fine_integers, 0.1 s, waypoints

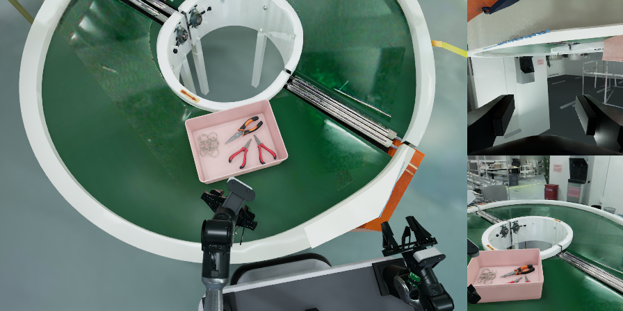R 191 -293 119, 99 4 -16, -3 100 6, 71. L 335 194 175, 37 -21 -91, 66 74 9, 70. Camera 246 211 996, 27 -5 -96, -18 -98 0
19093,-29298,11883,190,17370,739,7080,33538,19435,17530,9892,25222,-897,7046

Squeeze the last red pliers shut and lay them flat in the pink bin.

19097,-29309,11883,180,17370,723,7080,33845,20399,16159,9935,25358,66,7059
